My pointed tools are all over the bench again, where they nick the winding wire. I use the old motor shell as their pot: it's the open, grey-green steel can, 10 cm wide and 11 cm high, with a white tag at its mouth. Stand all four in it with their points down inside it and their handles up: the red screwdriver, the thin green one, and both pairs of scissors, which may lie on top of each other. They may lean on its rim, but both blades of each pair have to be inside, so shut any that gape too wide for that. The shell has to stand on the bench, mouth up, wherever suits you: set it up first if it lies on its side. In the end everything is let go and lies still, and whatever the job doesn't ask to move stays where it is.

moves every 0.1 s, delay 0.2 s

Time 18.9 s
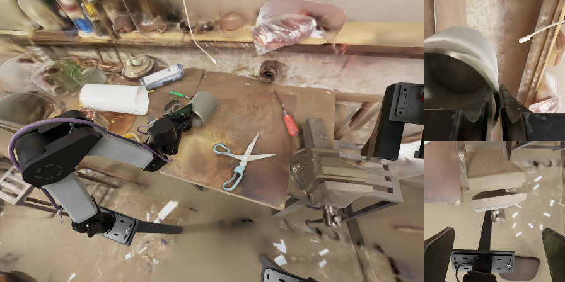C560 R566576280512588547597501474087 L460622360508513599494401513007

L501485494481509512495
L500487492481509513495
L499488489482509514495
L498488487482509515495
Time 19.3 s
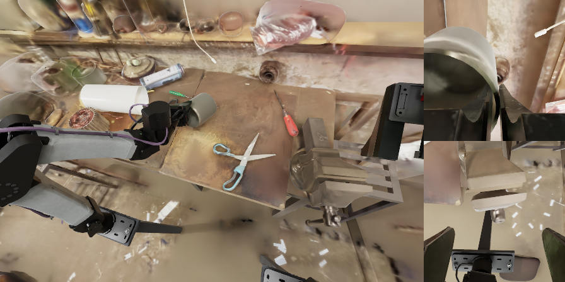C560 R566576280512588547597501474087 L461618360514534593510406533006

L497489485483509515495
L495490483483509516495
L494491481483509517495
L494492480483509517495
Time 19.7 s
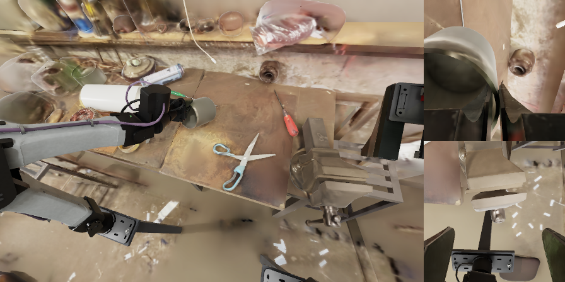C560 R566576280512588547597501474087 L462616358516549586524414545006

L493493479484509518495
L493494481485508518495
L496495483486508517495
L499496486487508517495
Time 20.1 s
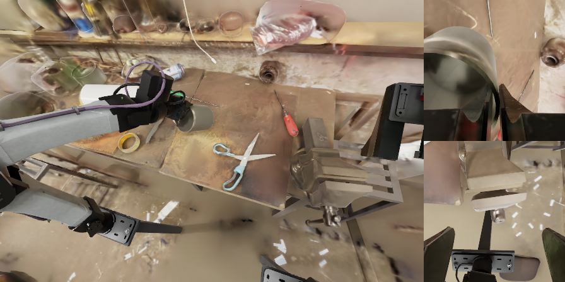C560 R566576280512588547597501474087 L461616352513568572545431557006

L499496485488508517495
L499497484489508518495
L500497482489508518495
L501498482489509519495
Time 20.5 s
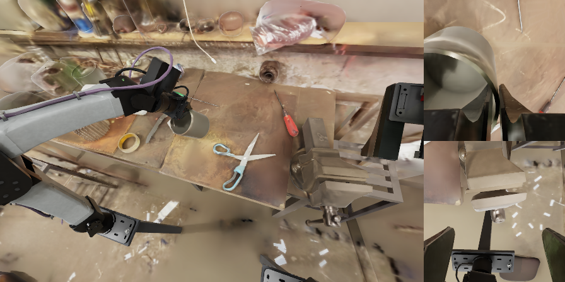C560 R566576280512588547597501474087 L461617350507579561558447562006

L500499482490509519495
L498499483491509519495
L497500483492509520495
L495501484492509521495
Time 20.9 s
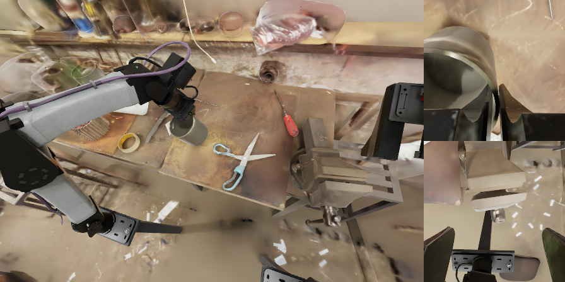C560 R566576280512588547597501474087 L464621346497587548573469561006

L493497488495506517495
L490498489497505516495
L487498490498504516495
L487499491498504516495
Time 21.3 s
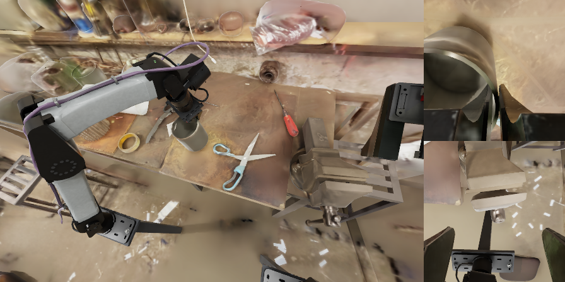C560 R566576280512588547597501474087 L467624343490591541580483557006

L489498493499504515495
L488499494499503514495
L487500493499503514495
L486502493499503514495
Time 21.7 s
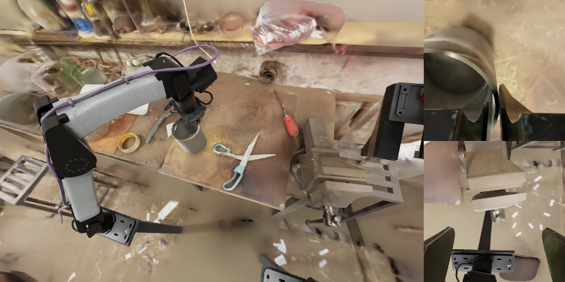C560 R566576280512588547597501474087 L467625342485591539583490555006

L485501493499502513495
L485500494499502512495
L484499494499501510495
L484499494500501510495
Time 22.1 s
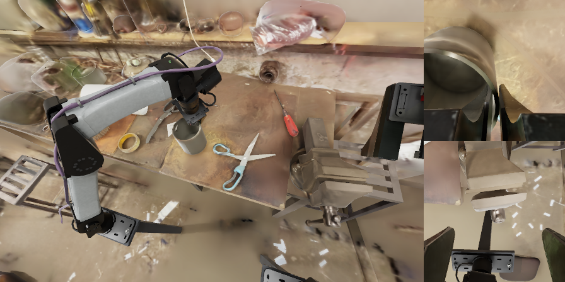C560 R566576280512588547597501474087 L468626341483590539585493553006

L484499494500501510495
L484499494500501510495
L485498495500501509495
L488497496500501507495
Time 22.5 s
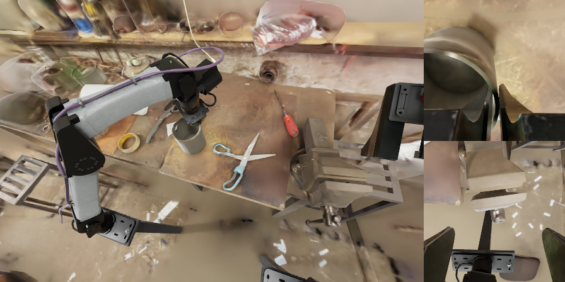C560 R566576280512588547597501474087 L467626341480590539585496553006

L491497497500500505495
L495497499
L499497500
L502497501
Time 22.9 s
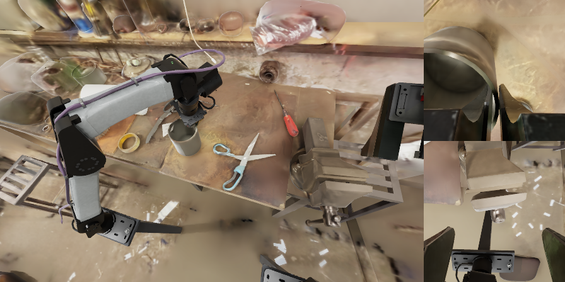C560 R566576280512588547597501474087 L464626340474589538585502552006

L503497502
L503497502
L502497502
L502498501
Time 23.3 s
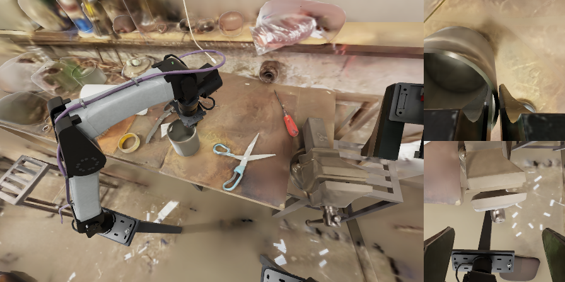C560 R566576280512588547597501474087 L463626340474589538585502552006

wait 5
L500502500
L501505500
L500505500
L500505500
L500505500500500499520
L500505500500500499520
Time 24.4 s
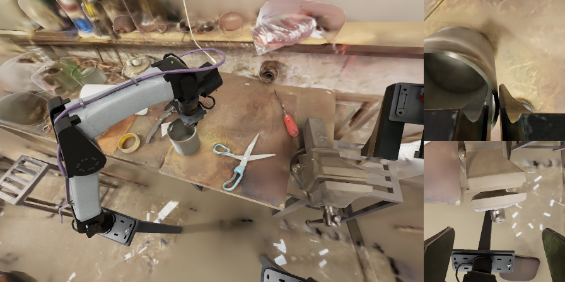C560 R566576280512588547597501474087 L464626340474589539585502552006

L500505500500500499516
L502505500
L503502501
L504500502
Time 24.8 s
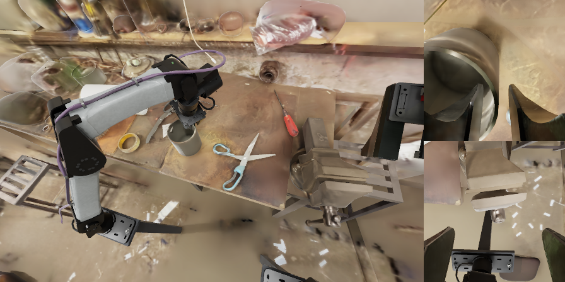C560 R566576280512588547597501474087 L463627340473588538585503552025

L503489501
L501477500
L499458503499502499500
L496443504498505500500
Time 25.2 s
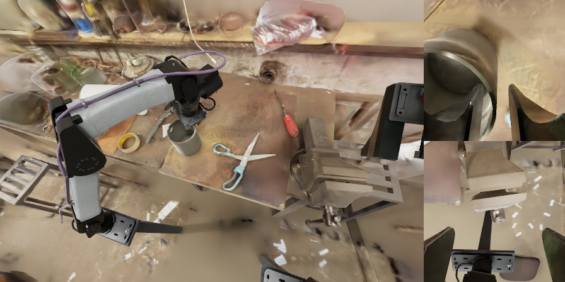C560 R566576280512588547597501474087 L464626340475588539585501552025

L486459509493513503500
L476488513488519508500
L467517517483524512522
L470526521483527510522
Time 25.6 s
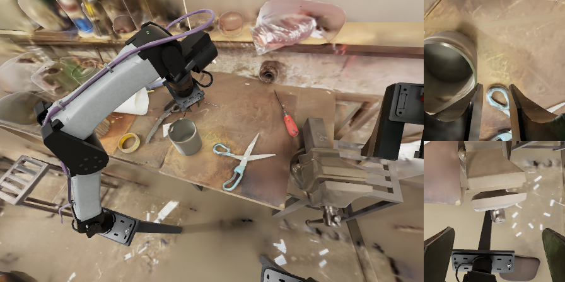C560 R566576280512588547597501474087 L466606345485587547588491546025

L476526522485530507513
L482525523487531504500
L485526525489532501500
L485527527490532500500
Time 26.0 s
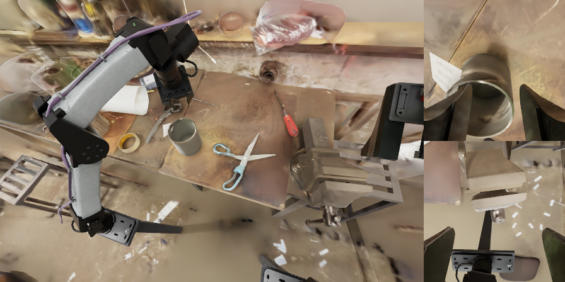C560 R566576280512588547597501474087 L455610352485591539596505526046

L483531527490533499500
L484530528491533498500
L483532527492533498500
L483534526492533497500
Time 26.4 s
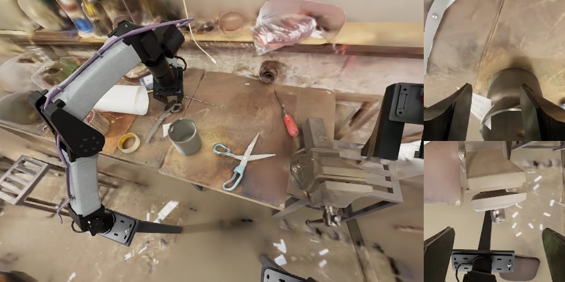C560 R566576280512588547597501474087 L446614359492594534600508499046

L482537524492533497500
L482538524493533497500
L490531517494525496500
L492529514495523496500
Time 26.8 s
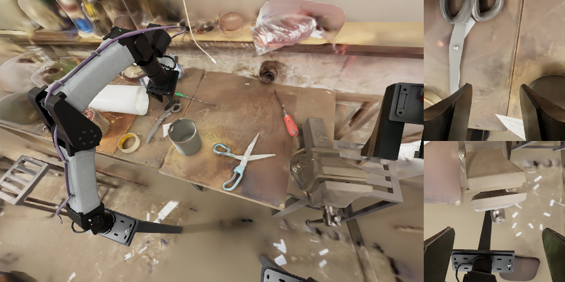C560 R566576280512588547597501474087 L437621367501596529595508471046

L493527512495522496500
L492528512495521496500
L493527511495516496500
L494526509496513496500
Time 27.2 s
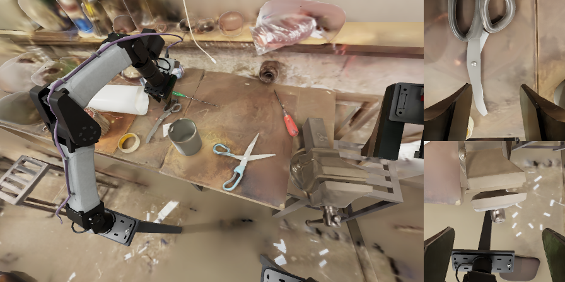C560 R566576280512588547597501474087 L432626371507597524586506450046

L496524507496512496500
L498522506496511496500
L498520506496510495500
L498521506496509495500
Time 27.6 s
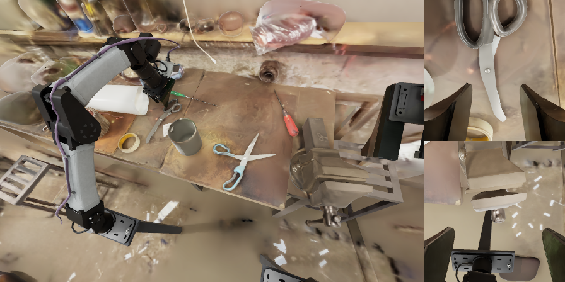C560 R566576280512588547597501474087 L428629373510597522581505441046

L497522505496508496500
L497523505496508496500
L499522504496507496500
L501520503496505496500
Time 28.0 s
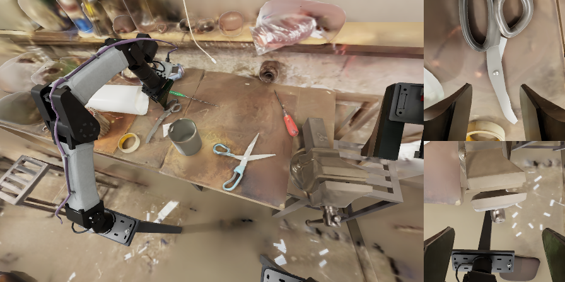C560 R566576280512588547597501474087 L426630374512597521577505436046

L503518502496503496500
L504517501496502496500
L504517501496502496500
L504517501496502496500
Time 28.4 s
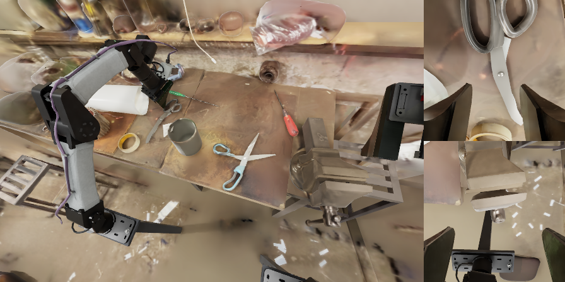C560 R566576280512588547597501474087 L426631374512597520575505433046

L503515501496501497500
L502509501498500498500
L501502501
L502496502
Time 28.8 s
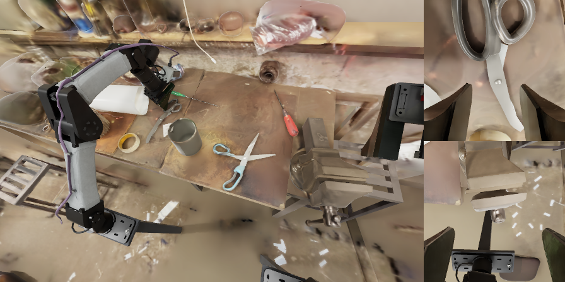C560 R566576280512588547597501474087 L426636374515598516574500433046

L501496501
L500496500
L500496500
L500496500
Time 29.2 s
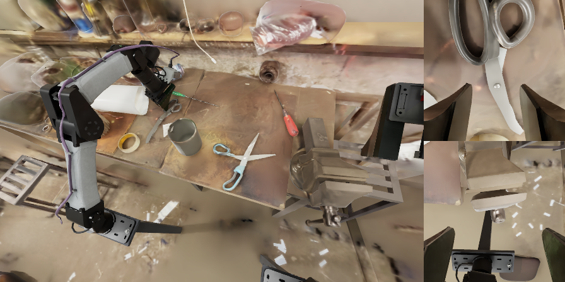C560 R566576280512588547597501474087 L427637374516597516574499432046

L500496500
L500496500
L500496500
L500496500
L500496500
L500496500
L500497500
L499497500
L500497500
L500497500
L499497500
L499497500
L495506495500502500500
L492513491
L490517489500503500500
L491515495502503499500
L495507502504503498500
L498505506505502498500
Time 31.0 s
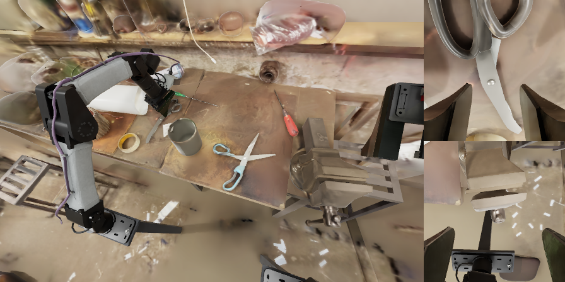C560 R566576280512588547597501474087 L424642369514598512573498432046

L500504508504502498500
L501506506503502498500
L500508505502501498500
L500510503
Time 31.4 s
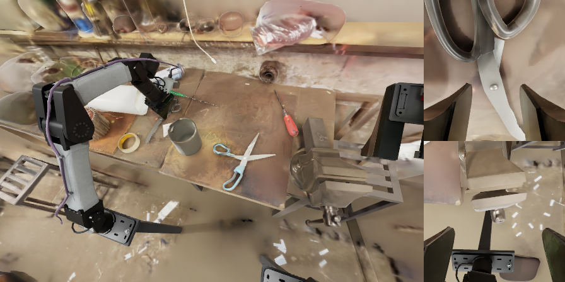C560 R566576280512588547597501474087 L423644369515598515572499431046

L500510502
L500510503
L500508502
L500505502
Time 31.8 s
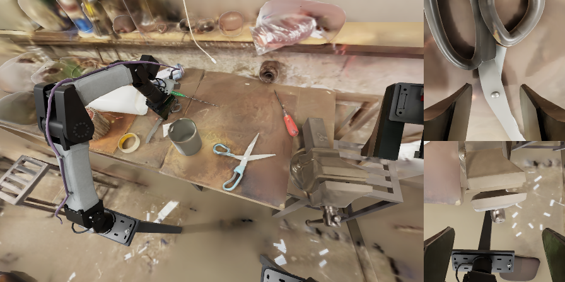C560 R566576280512588547597501474087 L423646370515598516572500431046

L500504502
L499504501
L499504500
L499504500
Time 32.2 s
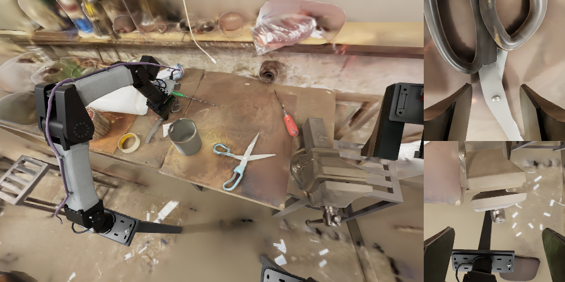C560 R566576280512588547597501474087 L423647370516597516572500431046

L499504500
L500503500
L501503499
L501503499
L501503499
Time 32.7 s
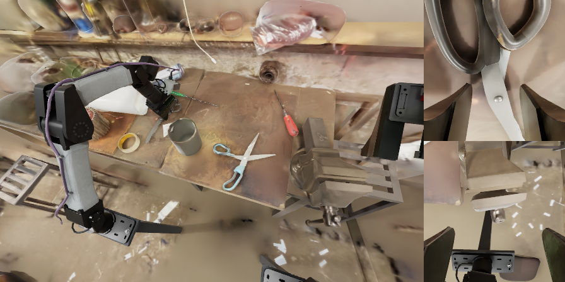C560 R566576280512588547597501474087 L423647370517597516572499430046

L500502499
L500502499
L500502499
L500502499
L500502500
L500502500
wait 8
L500503500
L500505500
L500504500
L500504500
L500504500500500500460
L500504500500500500460
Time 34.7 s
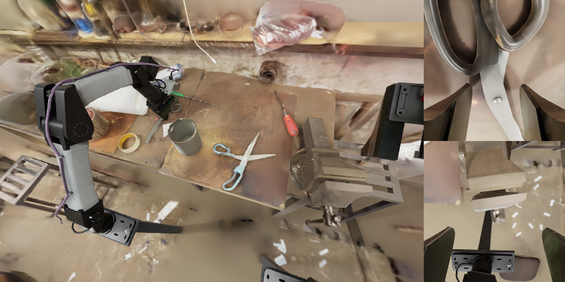C560 R566576280512588547597501474087 L423647370517597516572499430046

L500504500500500500472
L500504499500500500479
L500504499499500501480
L500504499499500501480
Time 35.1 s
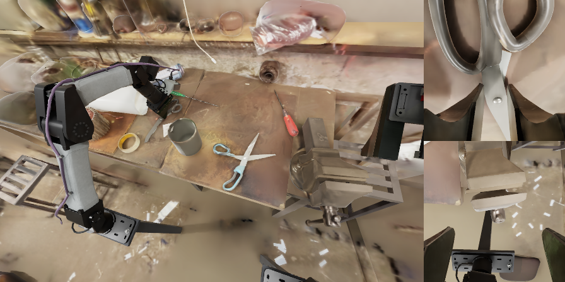C560 R566576280512588547597501474087 L423647371517597517572499430022

L500496499
L500489499
L502474498502500499490
L505459499504499498490
L512438497511498495490
L518417495518496492490
L516420497518496492490
L522413498522496490490
L525416500525494489490
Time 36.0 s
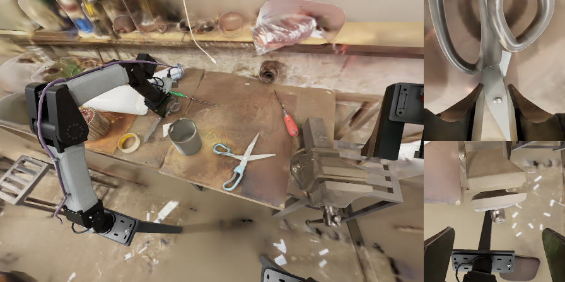C560 R566576280512588547597501474087 L424641368518596520573500431022

L525418495526493488490
L527413495529493486490
L520426503525493489490
L518424505527492488490
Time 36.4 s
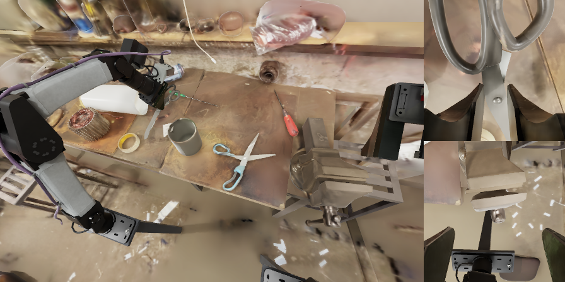C560 R566576280512588547597501474087 L431624365525590536575505434022

L518424504528491487490
L521420497530491486490
L517426500526493488490
L518419502529493486490
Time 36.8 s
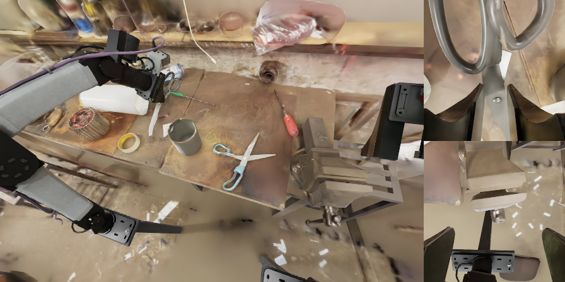C560 R566576280512588547597501474087 L436612363531580551578510438022

L518422502530491484490
L521422497532490483490
L518429499527492485490
L520429500529491482490
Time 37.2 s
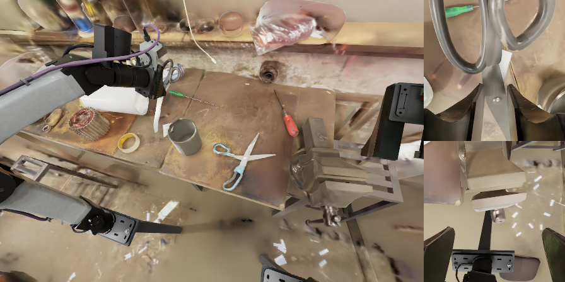C560 R566576280512588547597501474087 L443600359535566566581515443022

L520431500531490480490
L516438499529490482490
L515437500526492482490
L510435505524492482490
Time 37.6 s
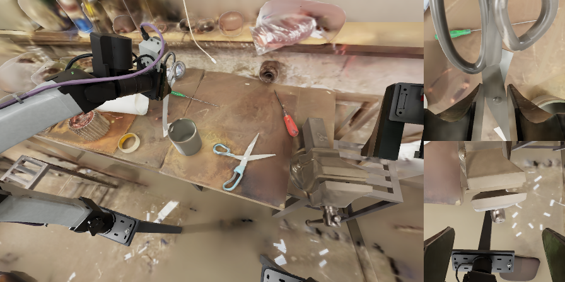C560 R566576280512588547597501474087 L451596356537553576583518447021

L507436504522492482490
L509438501521494482490
L511438498521495482490
L509440498519496482490
